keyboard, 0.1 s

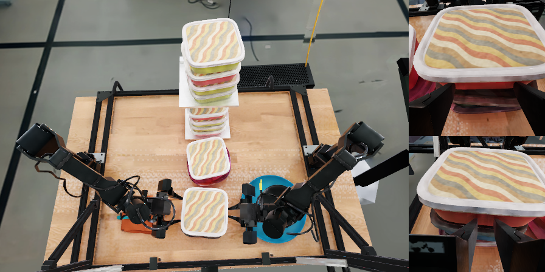R 88 845 63, -86 52 5, 4 -3 100, 17. L -79 847 74, 85 52 -4, -7 4 -100, 65. Camera 968, 0 92 38, 100 0 0

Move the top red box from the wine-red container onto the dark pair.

R> f2 s1 x1 L> f1
